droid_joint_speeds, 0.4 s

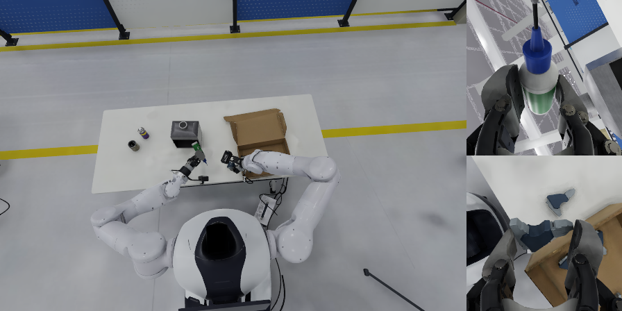R joints 18 -52 -40 -104 0 2 25, 433 -77 131, 26 46 -85, 88 -47 2, 60. L joints 34 -35 2 -102 155 14 -28, 488 102 208, 77 -64 -4, 32 43 -84, 36. Camera 2 -45 1335, 38 -3 -93, -8 -100 -1

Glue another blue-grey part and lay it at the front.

[-0.07, -0.29, 0.17, -0.04, 0.50, 0.77, 0.37, 0.62, 0.00, -0.01, 0.00, 0.00, 0.00, 0.00, 0.00, 0.81]
